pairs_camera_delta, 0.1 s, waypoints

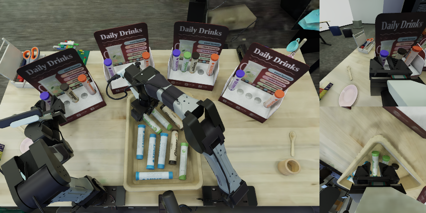R -64 42 871, -12 49 86, 71 -56 42, 35. L -451 -29 792, -36 -79 50, 93 -32 18, 27. Camera 844, -2 -43 -90

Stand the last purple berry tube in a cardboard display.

R: position x=-2 y=+5 z=+15 rotation rx=-0.7 ry=+0.9 rz=+0.5 grip=-1 | L: position x=-4 y=-3 z=+4 rotation rx=+0.0 ry=-0.2 rz=+0.1 grip=-16
